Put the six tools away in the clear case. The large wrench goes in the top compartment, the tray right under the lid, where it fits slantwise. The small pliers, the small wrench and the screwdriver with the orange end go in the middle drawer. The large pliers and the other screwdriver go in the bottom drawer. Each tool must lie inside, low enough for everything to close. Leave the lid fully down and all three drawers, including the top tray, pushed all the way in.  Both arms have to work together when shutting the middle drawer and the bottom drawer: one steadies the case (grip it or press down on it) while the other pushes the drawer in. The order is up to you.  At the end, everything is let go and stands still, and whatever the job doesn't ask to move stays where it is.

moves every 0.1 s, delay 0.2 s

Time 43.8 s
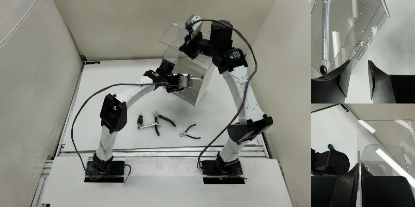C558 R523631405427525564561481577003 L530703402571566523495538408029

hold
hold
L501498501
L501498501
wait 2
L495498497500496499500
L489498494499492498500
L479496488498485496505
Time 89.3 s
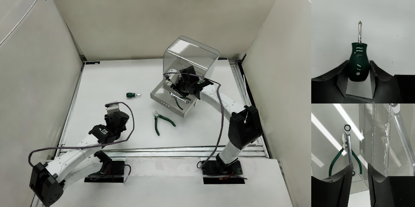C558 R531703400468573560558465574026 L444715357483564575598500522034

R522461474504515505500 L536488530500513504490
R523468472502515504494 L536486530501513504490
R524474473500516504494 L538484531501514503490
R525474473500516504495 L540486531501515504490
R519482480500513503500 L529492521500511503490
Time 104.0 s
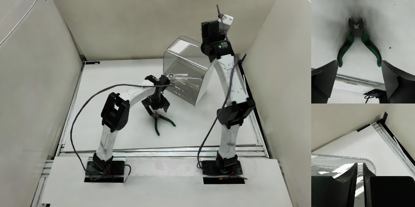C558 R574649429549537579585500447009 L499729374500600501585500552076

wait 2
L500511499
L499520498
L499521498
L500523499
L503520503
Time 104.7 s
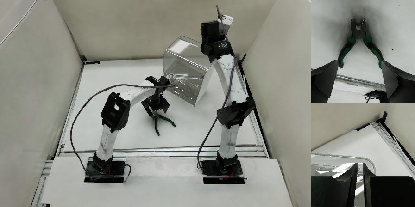C558 R574649429549538579585499447009 L497733373498600499585502552076

L503520503
L503519503
L503517503
L503515503
L503514502
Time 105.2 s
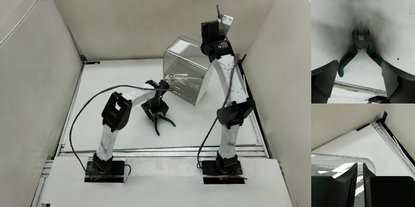C558 R574649429549538579585499447009 L497738373499600500585501552076

L502514502
L501516501
L500514500
L500511500
L500506500
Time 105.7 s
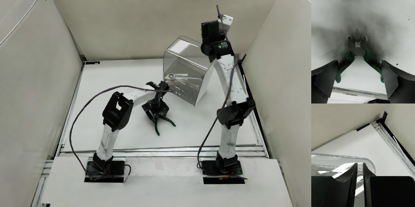C558 R574649429549538579585499447009 L498742374500600501585500552077

L500504501
L500504500
L501504500
L500504500
hold
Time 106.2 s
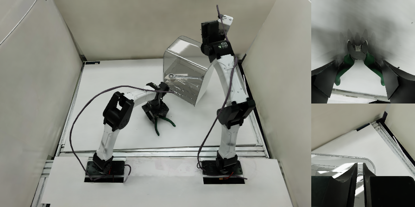C558 R574649429549538579585499447009 L498743373500600501585500552077

hold
hold
L500500500
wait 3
L499500500500500500460
L499500500500500500460
L499500500500500501460
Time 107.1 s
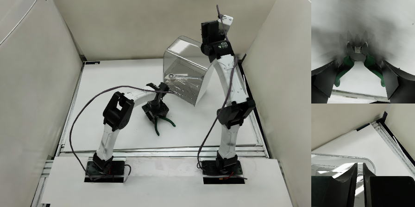C558 R574649429549538579585499447009 L498743374500600501585499552068

L499500501500500501460
L499500501500500501460
L499500501500500501460
L499490501
L499481501
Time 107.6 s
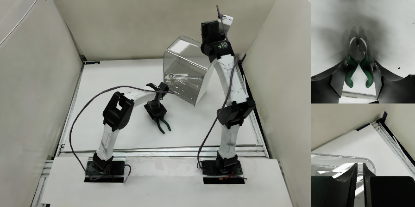C558 R574649429549538579585499447009 L498743373501600501585499552046

L499466501
L500452500
L502448500
L500449497
L498460494
L498467494
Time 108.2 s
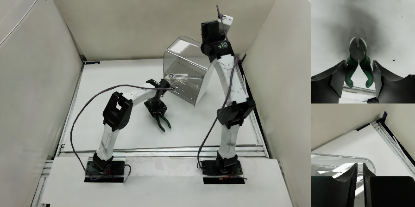C558 R574649429549538579585499447009 L498735375498600501585501552046

L499472495
L501472497502500497490
L503472499503500496490
L503473500503500496490
L503474500503500496490
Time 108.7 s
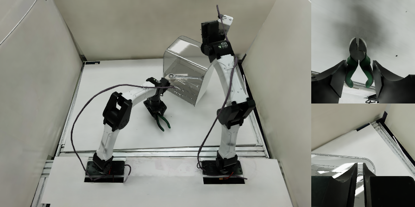C558 R574649429549538579585499447009 L497733373496600499585504552046

L503481501502500496490
L502491499
L501501498
L501506498
L501506498
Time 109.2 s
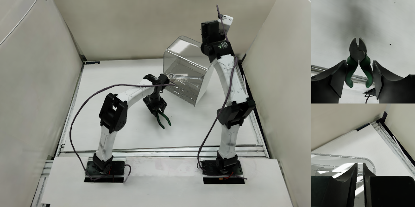C558 R574649429549538579585499447009 L498725374500600503585499552046

L501506499
L501506499
L500506499
L500506500
L500506500
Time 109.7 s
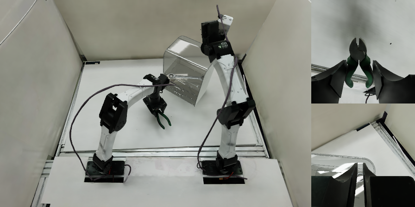C558 R574649429549538579585499447009 L498725374500600502585498552046

L500506500
L500506500
R498500492500498497500 L493498497500499501490
R495500483500495493500 L486490494501498500490
R493497473501492489500 L477478490502496499490
R489486470505490487500 L472462490504495497490
R489479474507490488500 L472450494507494495490
R489480476507490487500 L471445493508494494490
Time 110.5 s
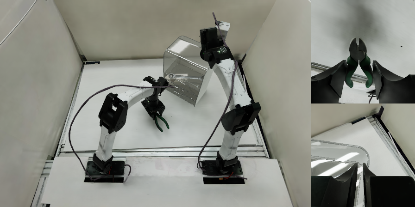C558 R573654420548539579587488453009 L493727370497600498584503554046

R490486478505490486500 L468450488506495496490
R489493478503490485500 L467457483503495498490
R488493475503489484505 L466459482502495498490
R488491473503489483505 L465459482503495498490
R490491475503490485500 L468463483502496498490
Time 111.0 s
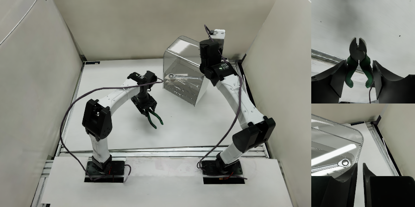C558 R569651406541528587590473466011 L482709367504600507579493560046

R489490473503489484500 L472466484502497498490
R488493470502488482500 L477472485
R489496477501490485500 L484480488501500499490
R487498475501489484506 L489485491
R486499475501489482506 L493489494
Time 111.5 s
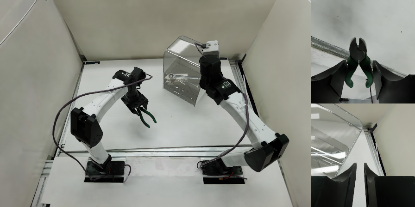C558 R565649392532519593588457479014 L474700364505600508577491564046

R483509472500487478508 L494490495
R479511471500485477500 L495491496
R480515478501485477506 L495491496
R479519484501486477500 L496491497
R477527495501486477500 L497494497
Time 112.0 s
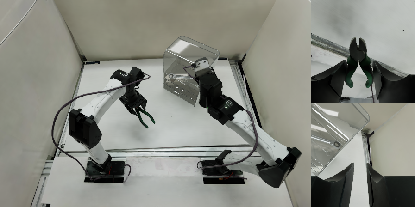C558 R559654379518514597577436495024 L473699363505599509577490563046

R474532502501486478500 L498498499
R478524507502489484500
R477523512502489487500
R475522517503488489500
R472531520502487488500
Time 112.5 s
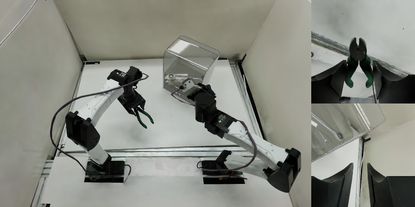C558 R555666378510512599560420504025 L472697362506599510577489563046

R470539523501486487500
R469539524501486487500
R470536524502486488500
R477522520503489493500
R478522520504489493505
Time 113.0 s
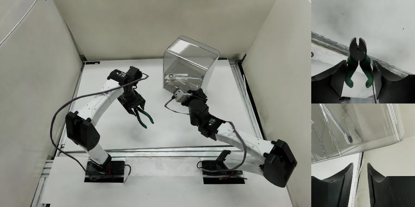C558 R547682383500514599544411512025 L472697362506599510577489563046

R478523521504488493505
R476533523503487491500
R480527519502489492500
R479525518503489493500
R478523519504488493500
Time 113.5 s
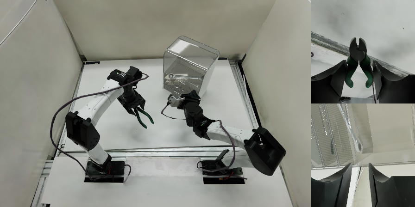C558 R542695388492516598530406517029 L472697362506599510577489563046

R476532522503488491500
R481528517502490492500
R481525517503489493500
R480523517504488494500
R478532521503488492500
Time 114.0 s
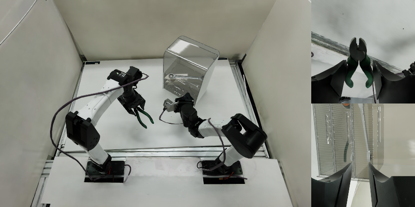C558 R537706393485518597517404520029 L472697362506599510577489563046

R482528516502490493500
R480525517503489493500
R479517519505489495500
R478521521505489494500
R479518520504490495500
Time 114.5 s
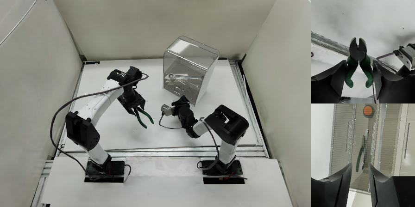C558 R533722397478522595501403523029 L472697362506599510577490563046

R481510521505491497505
R484503521506492499505
R486503522505493500500
R488505519504494500500
R489503515503494501500
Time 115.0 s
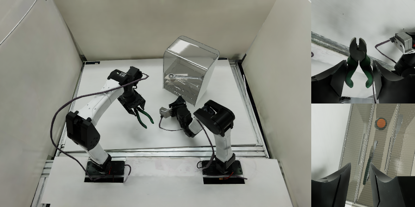C558 R530728401474523594493403522033 L472698362506599509577490563046

R491501514503495501500
R493499515503496502500
R494499517503496502500
R495500517503496502500
R495501516502496502500
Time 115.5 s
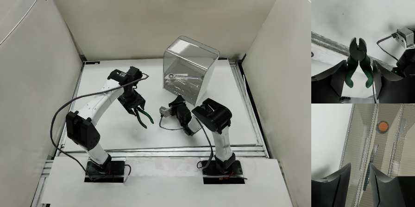C558 R530729404473523593492403521033 L472698362506599509577490563046

R494501513502496502500
R492501511502496502500
R492501509502496502500
R492502509502497502500
R492501509502497502500
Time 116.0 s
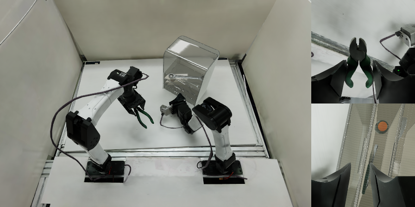C558 R531729406472523593491403521033 L472698362506599509577490563046

R493500509502497502500
R494499507502497502500
R497499504
R497499501
R498499500
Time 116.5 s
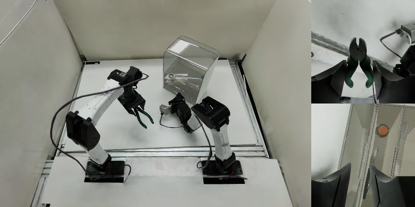C558 R529729408469521593493402519033 L472698362506599509577490563046

hold
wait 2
R503500505 L493500503500497500490
R507500510500502500500 L486500507500494500490
R508500512500502500493 L473500514500488500490
R509503510499502499493 L465498519501485500490
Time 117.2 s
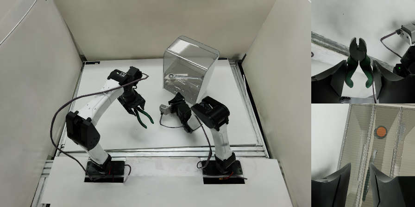C558 R529728409469519593493402518033 L471698363505599509576490564046

R507505505498501499495 L473498514501488500490
R509506505498502498490 L474497513501489500490
R511506506498502498491 L474497513501489500490
R512506507498503498484 L474497513501489500490
R513507506498504498490 L475497513501489501490
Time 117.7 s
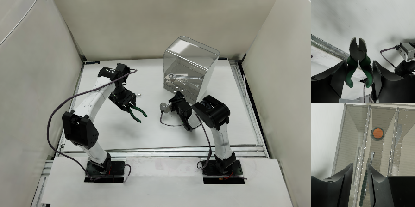C558 R528728412466518592494402517018 L458698369504600509562491578046

R513506506498504499484 L487497508502494501490
R513503506499505499491 L495497505
R513501505499505500495 L499497504
R513501505499505500495 L499497504
R513501505499505500495 L499497503
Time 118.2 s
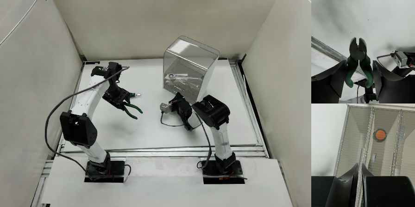C558 R528729412465520592493402518006 L454698371503600509557491582046

R507501498499505500495 L499497503
R501501491499505500495 L499497503
R494501482499505500495 L499497503
R487502473499505500495 L499497502
R480502463499505500495 L499497502
R476502455499504499495 L499497502
R478502457 L500497502
R476502456 L500498501
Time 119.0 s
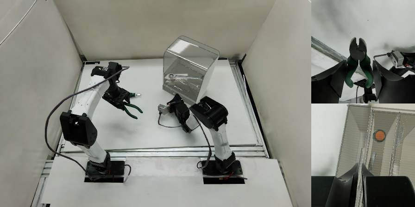C558 R523729405470518594494402517006 L453698372503599510556490582046

R475502455
R477503458497500499496
R474502455497499499496
R473502455497498499496
R479502462497498499496
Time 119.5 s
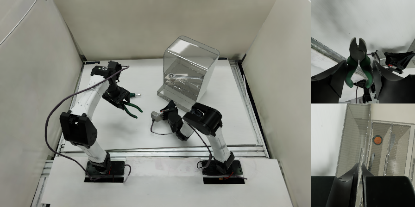C558 R515729394472518594494402517005 L453698372502599511556490582046

R482503467497498499496
R485502471497498499496
R485502472497497498496
R485502471497498498496
R489502476497498498496
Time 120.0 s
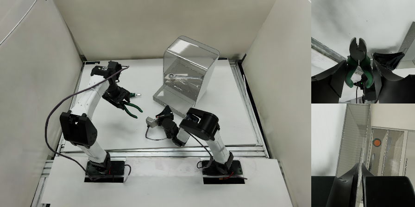C558 R509729386472518594495402517005 L453698372502599511556490582046

R492502482497498498496
R495502486497498498496
R496502487497498498496
R496502487497498498496
R496502487497498498496
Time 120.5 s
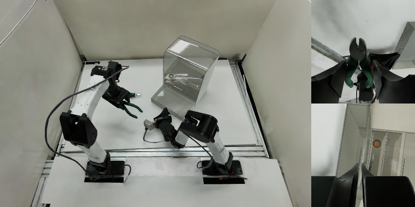C558 R507729384472518594495402517005 L453698372502599511556490582046

R497503488498498498522
R498502491498498498522
R498502492499498498519
R502501498
R503500502
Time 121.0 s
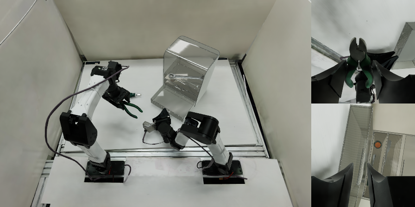C558 R505729379470521593491402520026 L453698372502599511556490582046

R503499503
R502499504
R497497496
R491496489
R488487486
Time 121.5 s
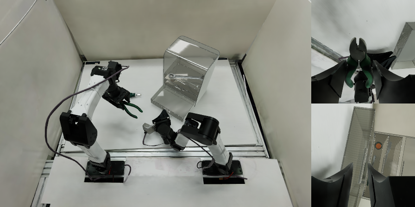C558 R505730379470522593491402520026 L453698372502599511556490582046

R488481487
R489477490
R492478495
R493486496
R493490497
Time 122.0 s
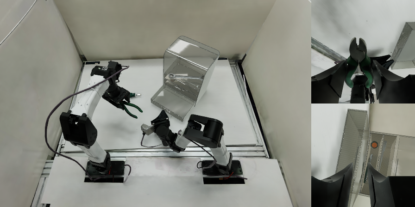C558 R504723376470520593493402519026 L453698372502599511556490582046

R492490497
R490487497
R489485497
R489484498
R489487498
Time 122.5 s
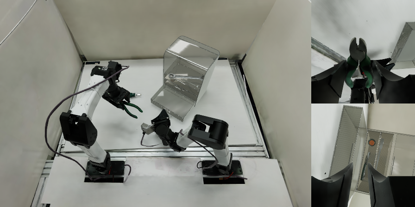C558 R504721375471521593491402520026 L453698372502599511556490582046

R490490498
R490493499
R490494499
R490493499
R490493499
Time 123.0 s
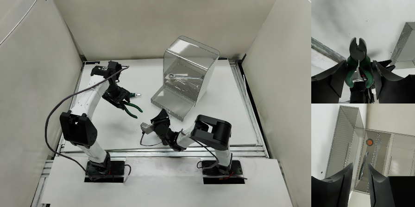C558 R504720375472522593491402520026 L453698372502599511556490582046

R491494499
R495496499
hold
hold
hold
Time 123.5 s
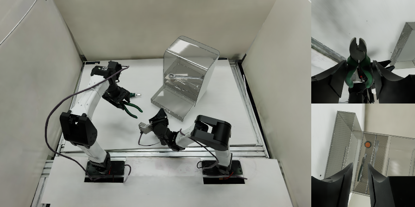C558 R502718374471521593492402519026 L453698372502599511556490582046

hold
hold
R507490500500502504500 L504501501500505500490
R515481500500504507500 L508502502500509501490
R524471499500507510500 L511503503501514501490
R532468498500508511500 L515504505501518502490
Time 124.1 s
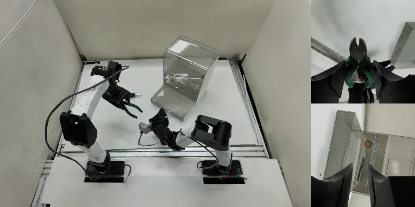C558 R502716374471520594495402519026 L453698372502599511557490581046

R537475497499509509500 L515505508501519502490
R540481498497510507495 L516506511501520502490
R541485500497511506495 L515507512502520503490
R542485500496511506500 L515507512502521503490
R533497500496508503500 L511506510502516502490
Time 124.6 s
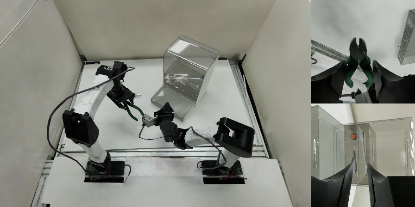C558 R510696373476511596518403515022 L459699372503599511573490568046

R533497500496508502500 L510505511502516503490
R533497500496508502500 L511506511502516503490
R537491500496510504500 L514506511502519503490
R529494501496508503500 L512506510502515503490
R528492501496508504495 L511507510502516503490
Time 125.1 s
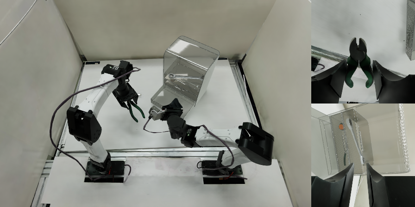C558 R521686373484509598531406514022 L464700373504599512584490553046

R527489502496508504495 L511506511502516503490
R530480502497509507500 L513507512502519504490
R524483502498508506500 L511506511502515503490
R524482502498508507500 L511507511502516503490
R524485502497508505500 L511506511502516503490
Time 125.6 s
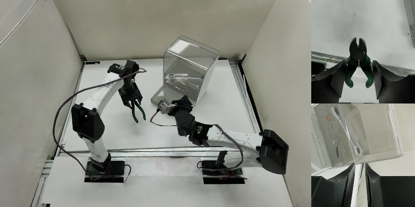C558 R533675372493507599546412510018 L468701374504599512593491535046

R529481503496509506500 L513507512503519504490
R523484502497508505500 L511507511502515503490
R524483503497508507495 L512507510502516503490
R524486505497508506495 L512507511502517504490
R527483507496510507500 L514507512503519504490
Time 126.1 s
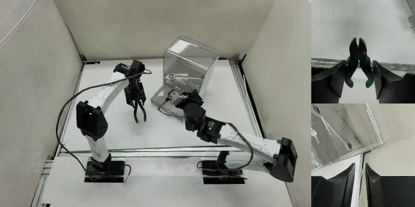C558 R542664372501507600557418505015 L472702376505599513598493518046

R530478511497511511500 L518508512503522504490
R529478514497511513500 L518509512503524504490
R523488515497509510500 L515508513503520504490
R519494521496508511500 L516508513504522504490
R515497528495508513500 L518509513504525505490
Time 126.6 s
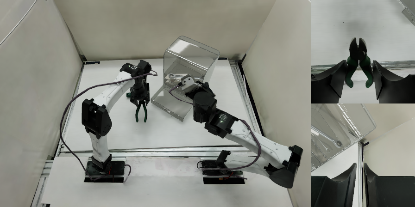C558 R554652374515507599570429494013 L478704377506599514600495497046

R508501525495506510500 L514508512503520504490
R506504531496506512500 L517508513504522504490
R505508536495506513500 L517509513504523505490
R509508546496509516500 L520509514504527505490
R510508552496510519500 L523510514504529506490
